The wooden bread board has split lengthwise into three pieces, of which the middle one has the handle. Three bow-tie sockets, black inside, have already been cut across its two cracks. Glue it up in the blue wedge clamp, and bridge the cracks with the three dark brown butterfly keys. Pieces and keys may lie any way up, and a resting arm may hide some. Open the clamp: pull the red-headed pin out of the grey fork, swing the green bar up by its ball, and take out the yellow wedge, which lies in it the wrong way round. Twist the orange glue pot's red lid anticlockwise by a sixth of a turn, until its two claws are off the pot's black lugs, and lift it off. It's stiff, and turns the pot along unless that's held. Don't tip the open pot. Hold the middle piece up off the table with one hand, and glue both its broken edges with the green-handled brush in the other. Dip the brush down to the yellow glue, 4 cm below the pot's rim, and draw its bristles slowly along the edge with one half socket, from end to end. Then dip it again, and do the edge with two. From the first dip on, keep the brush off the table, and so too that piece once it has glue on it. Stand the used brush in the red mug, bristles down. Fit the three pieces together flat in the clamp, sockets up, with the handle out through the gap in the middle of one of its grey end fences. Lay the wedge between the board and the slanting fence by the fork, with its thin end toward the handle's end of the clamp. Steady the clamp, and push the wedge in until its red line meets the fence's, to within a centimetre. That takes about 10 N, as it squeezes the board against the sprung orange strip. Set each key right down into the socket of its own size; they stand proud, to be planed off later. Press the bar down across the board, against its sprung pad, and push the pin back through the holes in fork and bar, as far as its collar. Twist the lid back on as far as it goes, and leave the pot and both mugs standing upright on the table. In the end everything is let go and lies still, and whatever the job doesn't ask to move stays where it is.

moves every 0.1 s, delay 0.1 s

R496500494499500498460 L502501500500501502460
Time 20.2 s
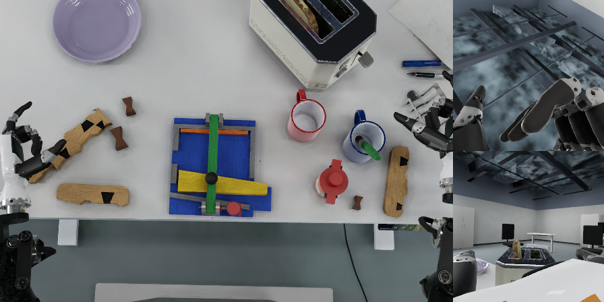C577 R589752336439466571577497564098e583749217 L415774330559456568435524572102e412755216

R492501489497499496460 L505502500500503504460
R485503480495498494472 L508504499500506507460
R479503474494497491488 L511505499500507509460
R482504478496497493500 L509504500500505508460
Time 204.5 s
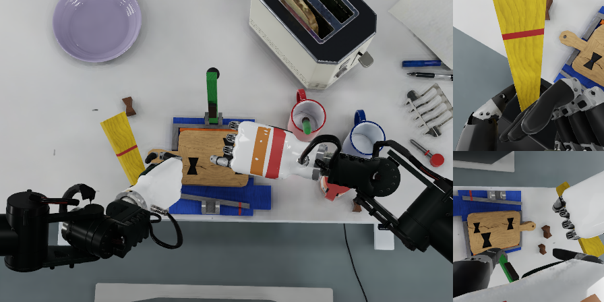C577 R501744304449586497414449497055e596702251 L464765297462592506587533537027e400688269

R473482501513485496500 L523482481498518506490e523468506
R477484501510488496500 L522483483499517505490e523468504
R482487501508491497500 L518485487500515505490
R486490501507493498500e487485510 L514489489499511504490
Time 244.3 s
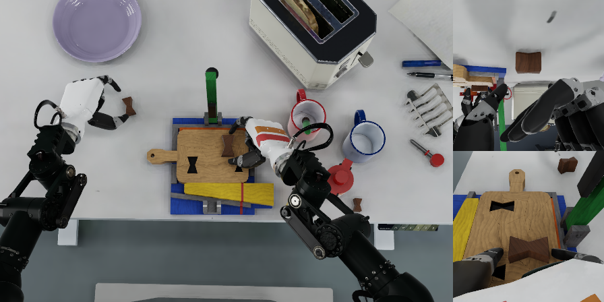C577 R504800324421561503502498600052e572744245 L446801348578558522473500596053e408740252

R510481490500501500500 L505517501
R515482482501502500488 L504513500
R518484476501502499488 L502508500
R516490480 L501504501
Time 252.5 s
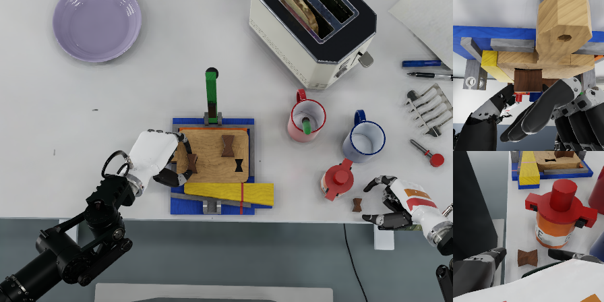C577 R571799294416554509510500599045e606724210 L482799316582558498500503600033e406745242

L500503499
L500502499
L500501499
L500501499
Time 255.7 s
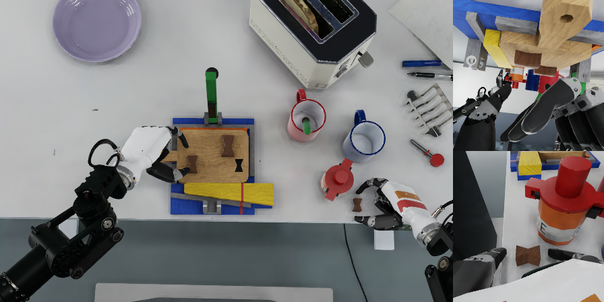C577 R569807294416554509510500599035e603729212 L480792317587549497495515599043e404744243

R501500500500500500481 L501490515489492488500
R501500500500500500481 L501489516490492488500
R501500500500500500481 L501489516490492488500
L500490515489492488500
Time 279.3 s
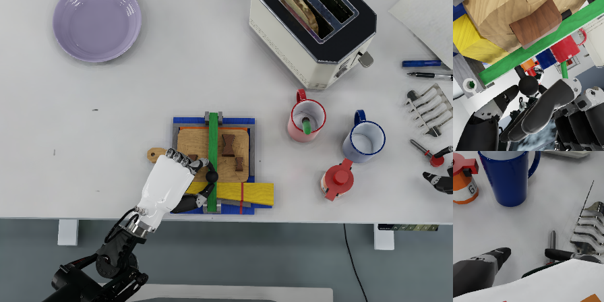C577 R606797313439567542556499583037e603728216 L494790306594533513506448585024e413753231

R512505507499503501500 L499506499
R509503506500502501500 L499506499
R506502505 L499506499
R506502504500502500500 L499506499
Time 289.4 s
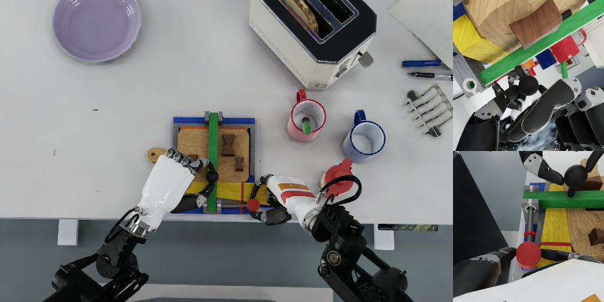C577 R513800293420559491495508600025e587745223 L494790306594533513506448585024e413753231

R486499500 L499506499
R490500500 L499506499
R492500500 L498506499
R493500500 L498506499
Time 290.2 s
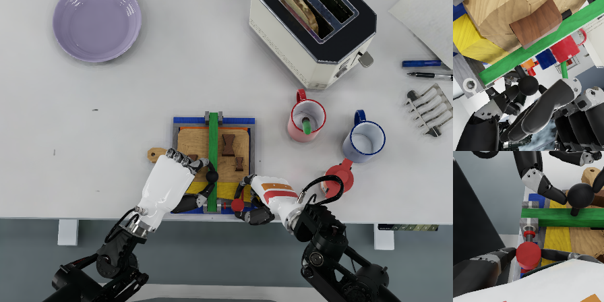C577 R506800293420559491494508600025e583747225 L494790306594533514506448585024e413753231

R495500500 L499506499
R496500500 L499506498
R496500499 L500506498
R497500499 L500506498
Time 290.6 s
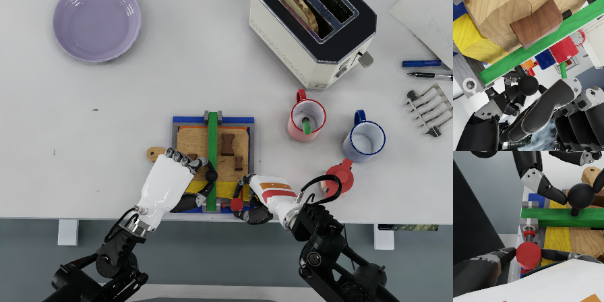C577 R505800293420560491495508600025e583748225 L493791306593533514505448586024e413753231

R497500499 L500506497
R497500499 L500506497
R497500499 L500506498
R497500499 L500506497
R499500499 L500506497
R501500499 L500506497
R506500499 L500506497
R512500499 L500506497
R517500499 L500506497
R518500499 L500506497
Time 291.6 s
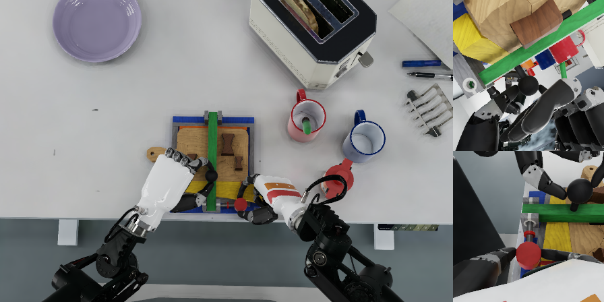C577 R508800293420559491494508600025e585747224 L494790306593533514505448586024e413753231

R519500499 L500506497
R517500499 L500506497
R511500499 L500506498
R509499498 L500506498
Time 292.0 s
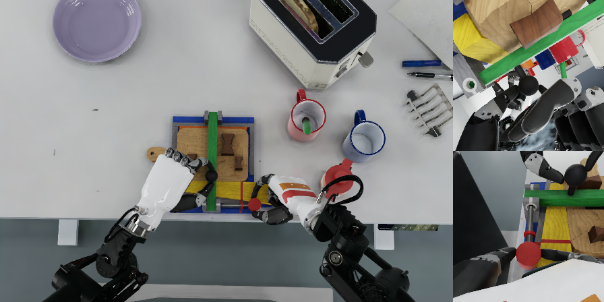C577 R515800293420559491495508600025e589744222 L494790306593533514505448586024e413753231

R509498498 L500506497
R509498498 L500506497
R506498498 L500506498
R506499499 L500506498
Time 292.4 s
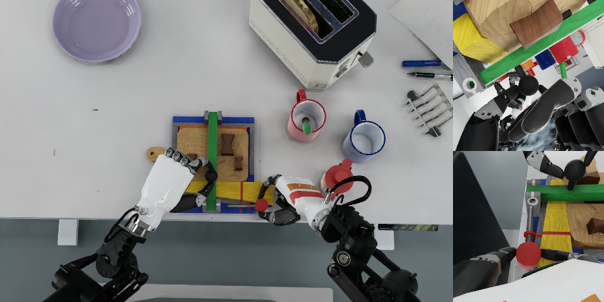C577 R518799292420559491495508600025e591743221 L494790306593533514505448586024e413753231

R506500499 L500506497
R505502500 L500506497
R503504501 L500506498
R501503501 L500506498
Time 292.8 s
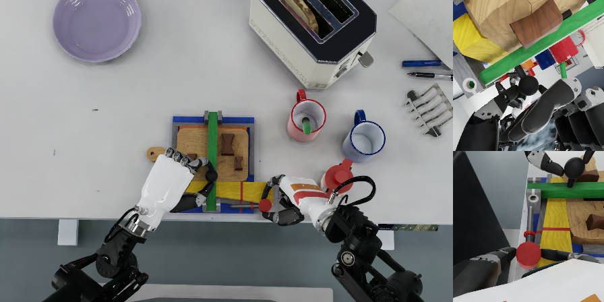C577 R520799293420559491494508600025e592742221 L494790306593533514505448586024e413753231

L500506497
L500506497
L500506498
L500506498
L500506497
L500506497
L500506498
R501494499 L500506498
R501489499 L500506497
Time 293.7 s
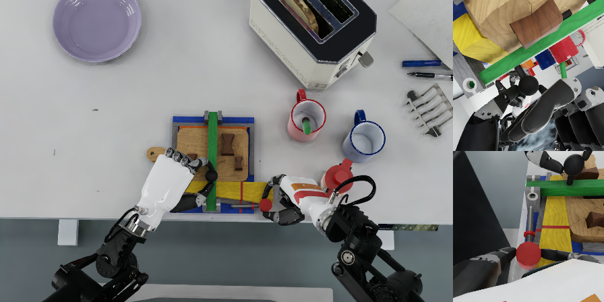C577 R520799293420559491494508600025e591742221 L494790306593533514505448586024e413753231

R500494501 L500506497
R498503501 L500506498
R498506501 L500506498
R497506502 L500506497
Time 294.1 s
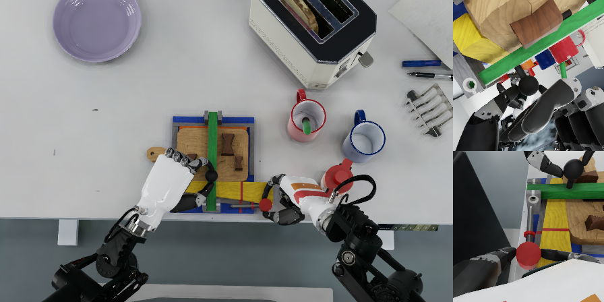C577 R520798293420559491494508600025e592742221 L494791306593533514505448586024e413753231

R498504502 L500506497
L500506498
L500506498
L500506497
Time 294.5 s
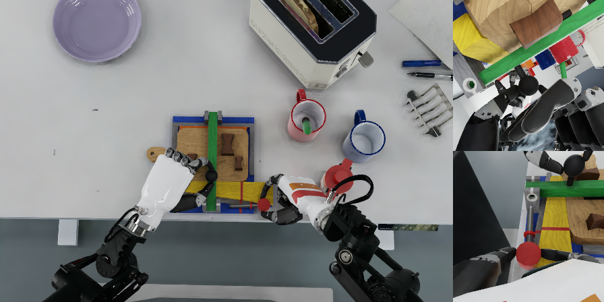C577 R519800293420559491494508600025e591742221 L494790306593533514505449586024e413753231

L500506497
L500506498
L500506498
L500506497
L500506497
R498500500 L500506498
R496500500 L500506498
R494500500 L500506497
R492500500 L500506497
R489499500 L500506498
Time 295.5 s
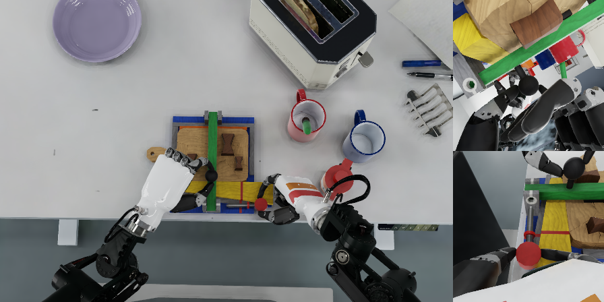C577 R517800293420559491495508600025e590743222 L494790306593533514505449586024e413753231

R488499500 L500506498
R487499500 L500506497
R487499500 L500506498
R486499499 L500506498
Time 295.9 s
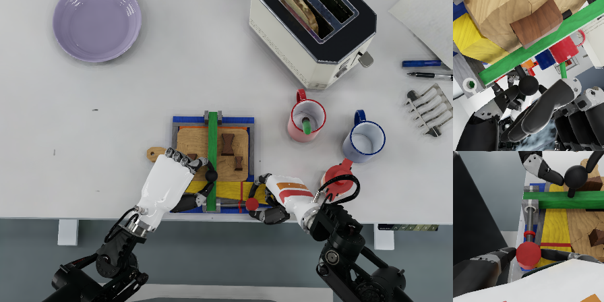C577 R513800293420559491495508600025e587745223 L494790306593533514505449586024e413753231

R487499500 L500506497
R489499500 L500506498
R492500500 L500506498
R493500500 L500506497
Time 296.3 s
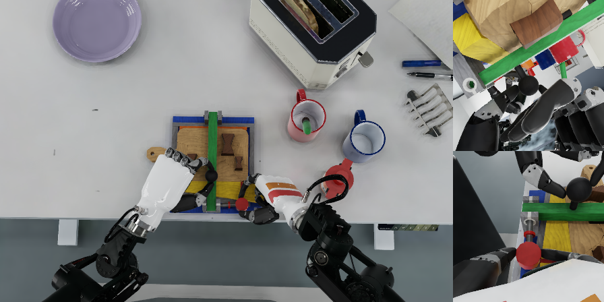C577 R508800293420559491494508600025e584747224 L494790306593533514505449586024e413753231

R493500500 L500506498
R494500500 L500506498
R495500500 L500506497
R495500500 L500506498
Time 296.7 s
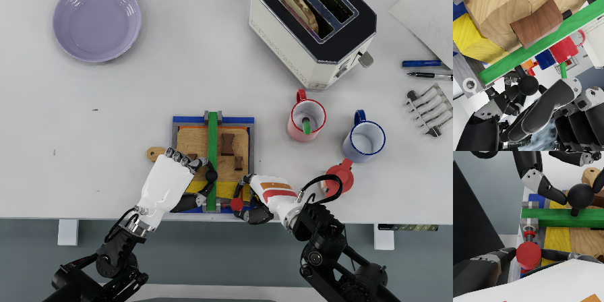C577 R505800293420559491494508600025e583748225 L494790306593533514505449586024e413753231

R495500500 L500506498
R496500499 L500506497
R497500499 L500506497
R497500499 L500506497
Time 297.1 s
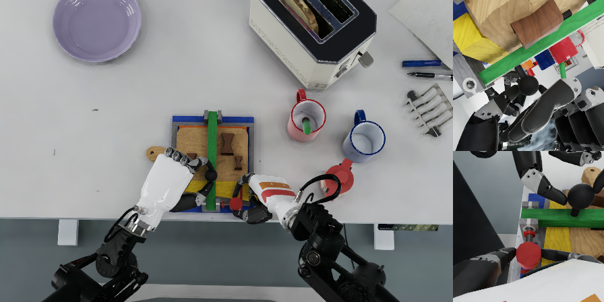C577 R505800293420560491495508600025e582748225 L493791307593533514505449586024e413753231

R497500499 L501506497
R497500499 L501506497
R497500499 L500506497
R497500499 L500506497
R499500499 L501506497
R501500499 L501506497
R507500499 L500506497
R512500499 L500506497
R516500499 L500506497
R518500499 L501506497
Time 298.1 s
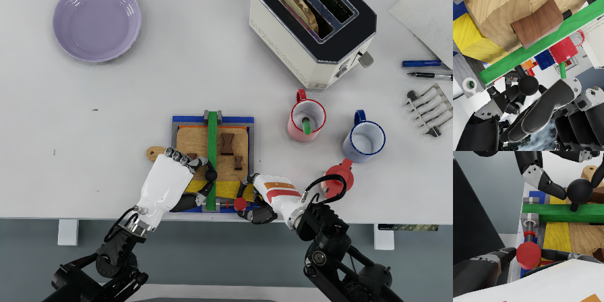C577 R508800293420559491494508600025e584747224 L493790307593533514505449586024e413753231

R519500499 L501506497
R517500499 L500506497
R511500499 L500506497
R509499499 L500506497
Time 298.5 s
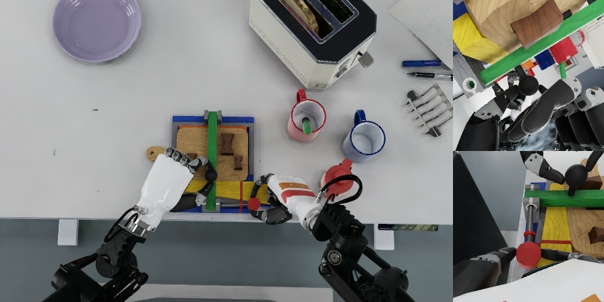C577 R515800293420559491494508600025e588744222 L493790307593533514505449586024e413753231

R509497499 L501506497
R509497500 L501506497
R507498500 L500506497
R506499499 L500506497
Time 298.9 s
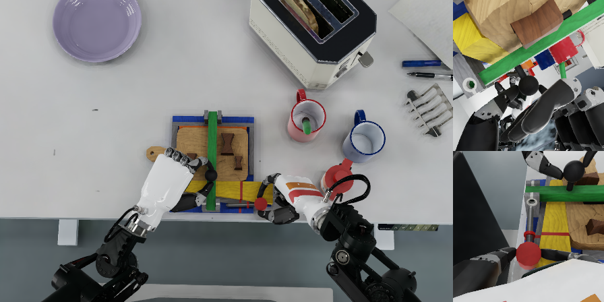C577 R518799293420559491494508600025e590743222 L493790307593533514505449586024e413753231

R507500499 L500506497
R504502499 L501506497
R502504500 L501506497
R501503499 L500506497
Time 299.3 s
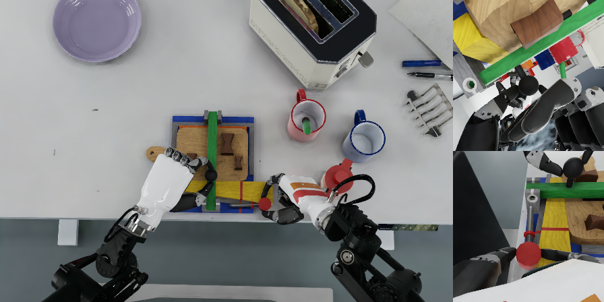C577 R520799293420559491494508600025e591742221 L493791307593533514505449586024e413753231

L500506497
L500506497
L501506497
L501506497
L500506497
L500506497
L500506497
R501494500499499500490 L501506497
R502488500 L501506497
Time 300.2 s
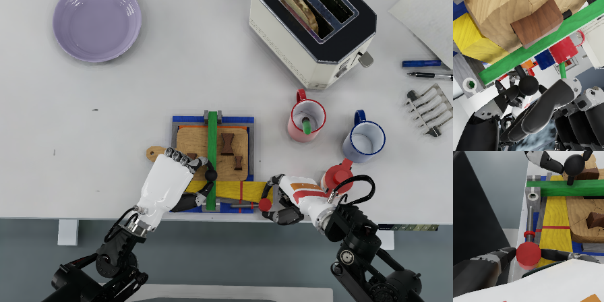C577 R520799293420559490494509599025e591742221 L493791307593533514505449586024e413753231

R501493502 L500506497
R499502502 L500506497
R498507501 L500506497
R497507502 L501506497
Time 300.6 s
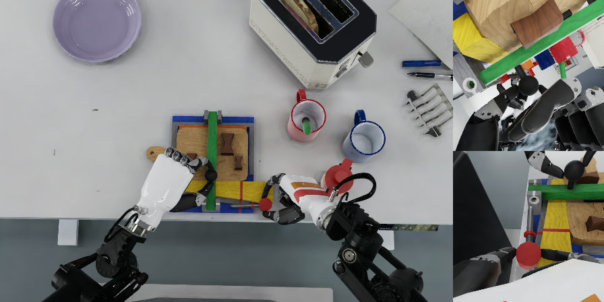C577 R520798293420559489493509599025e592741221 L493791307593533514505449586024e413753231

R497505501500501500490 L501506497
R499502501 L500506497
L500506497
L500506497
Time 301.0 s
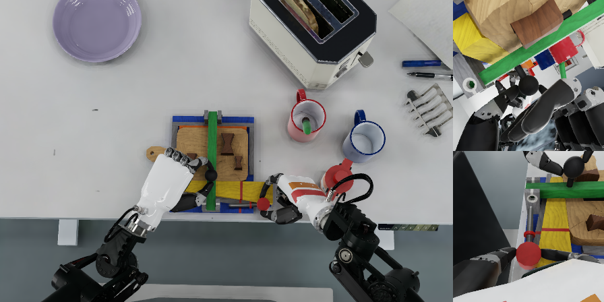C577 R519800293420559490494509599025e591742222 L493791307593533514505449586024e413753231

L501506497
L501506497
L500506497
L500506497
L500506497
R498500500 L501506497
R496500500 L501506497
R493500500 L500506497
R490499501 L500506497
R489499501 L500506497
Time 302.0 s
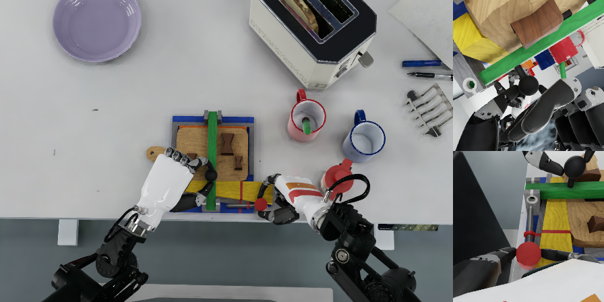C577 R517800293420559490495509599025e589743222 L493791307593533514505449586024e413753231

R488499501 L500506497
R487499500 L501506497
R486499500 L501506497
R485499500 L500506497
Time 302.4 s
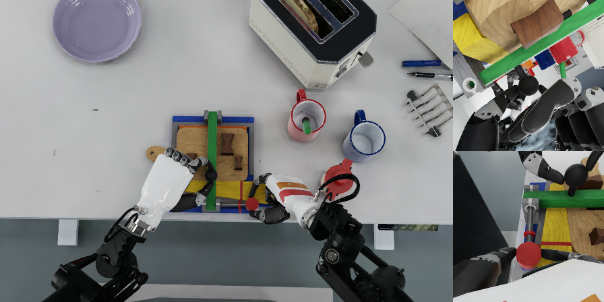C577 R513800293420559490495509599025e587745223 L493791307593533514505449586024e413753231

R486498500 L500506497
R489499500 L500506497
R491499500 L500506497
R492499500 L501506497
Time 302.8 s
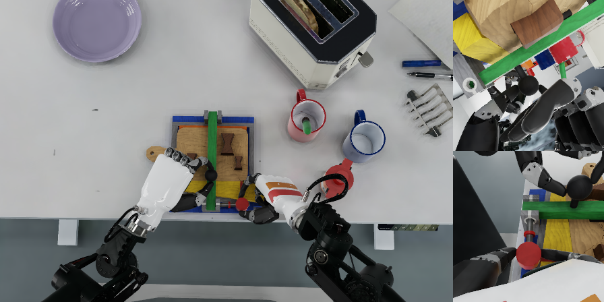C577 R508800293420559490495509599025e584747225 L493791307593533514505449586024e413753231

R492499500 L501506497
R493499500 L500506497
R494499500 L500506497
R492499500 L500506497
